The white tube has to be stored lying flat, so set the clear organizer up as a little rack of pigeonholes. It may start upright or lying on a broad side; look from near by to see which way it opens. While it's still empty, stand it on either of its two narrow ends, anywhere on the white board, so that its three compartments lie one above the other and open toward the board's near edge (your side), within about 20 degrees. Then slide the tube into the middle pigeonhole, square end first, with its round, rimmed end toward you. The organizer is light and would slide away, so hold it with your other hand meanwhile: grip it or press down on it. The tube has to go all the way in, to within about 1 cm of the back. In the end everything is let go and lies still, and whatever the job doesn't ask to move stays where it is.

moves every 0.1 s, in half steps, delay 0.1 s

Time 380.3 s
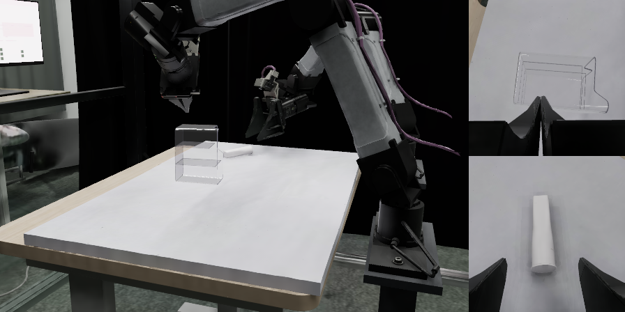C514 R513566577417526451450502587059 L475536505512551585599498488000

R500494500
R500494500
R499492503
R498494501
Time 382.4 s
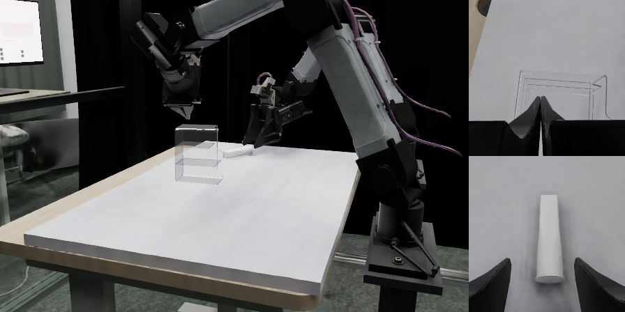C514 R511571573419526448446501584052 L474542512511549586599500488000

R492534506 L505538502494500496500
R493538503 L503538501494500496500
R496538502496500495500 L503538501495500498500
R497538499493500494500 L505538502
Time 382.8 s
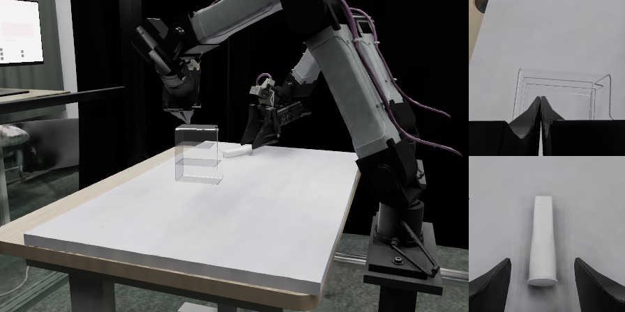C514 R510572574419526448446498584052 L474544512511550586599499488000

R500536500493500494500 L504532500
R500534500494500496500 L504528500495500498500
R498530501 L506528500494500496500
R498528501 L506528500494500496500
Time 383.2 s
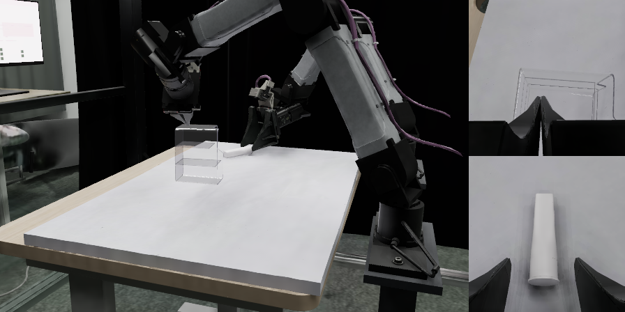C514 R510573574419526448446499584052 L474545512511549586599500488000

R500528500496500495500 L506528500494500496500
R502528499496500495500 L506528500492500497500
R500522500 L506528500494500496500
R499510503 L504528500494500496500
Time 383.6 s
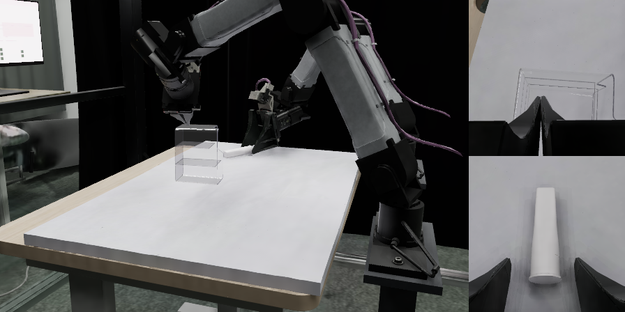C514 R510576573419526447446502584052 L474545512511549586599500488000

R497504503 L504526500494500496500
R498504505 L504526498494500496500
R497504503 L504526498494500496500
R499502503 L504526498495500498500
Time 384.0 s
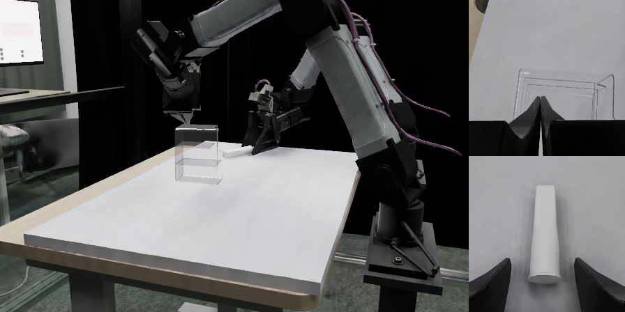C514 R510576574419526447445501584052 L474545512511549586599500488000

L504526498494500496500
L504526498494500496500
L504526498494498496500
L504526498494500496500
L504526498494500496500
L504526498494500496500
L504526498494498496500
R501502502499500498460 L504526498494498496500
R501502502499500498460 L504526498494500496500
R502502499499500498465 L506526498494498496500
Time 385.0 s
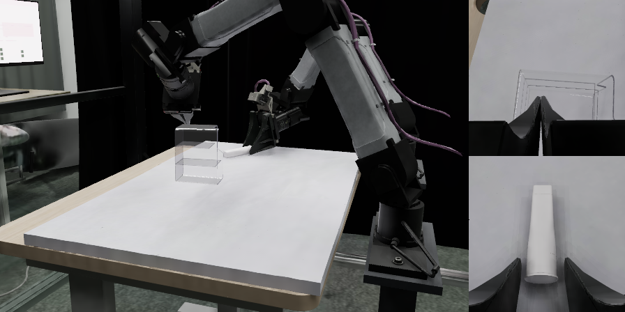C514 R509576574419527447446500584024 L474545512511549586599500488000

R501502497498500501476 L504526498494498496500
R501502497498500501476 L505526496494498496500
R503502497497500499476 L505526496494498496500
R503502497 L505526496494498496500
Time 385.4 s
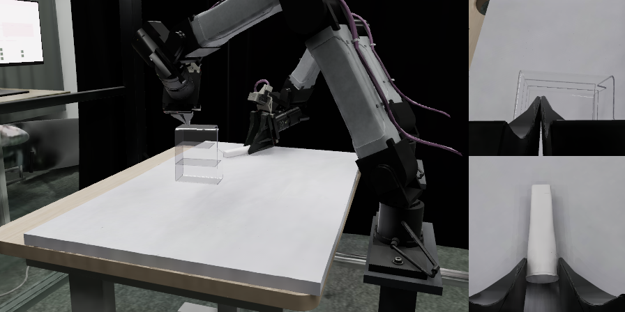C514 R509576574419527447446500584024 L474545512511549587599501487000

L505526496492498497500
R501484497493500509490 L505526496491498495500
R501466497487500516490 L505526496491498495500
R503442492486500514490 L505524496494498496500
R506420484488500512490 L503524497494498496500
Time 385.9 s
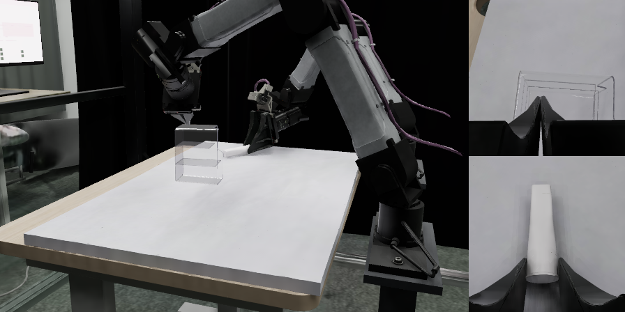C514 R509575574419524447446502584024 L474545512511549587599501487000

R515424442504496488490 L505526496491498495500
R522426406519492468490 L505526496491498495500
R523440378541498457490 L505524496494498496500
R526464370553506450490 L503524497494498496500
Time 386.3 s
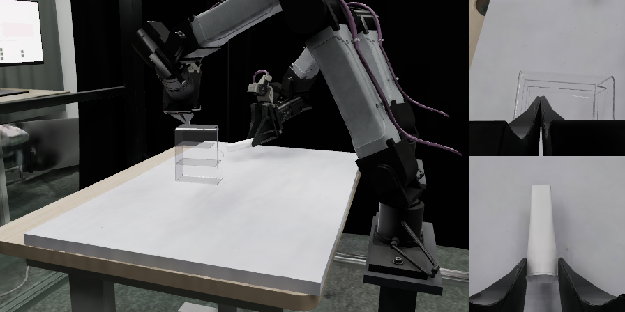C514 R511567560426537445442504581024 L474545512511549587599501487000

R537480370552528454490 L505526496491498495500
R538486382552544463490 L505526496492498497500
R539492386541566483490 L505524496494498496500
R534496395532580500490 L505526496492498497500
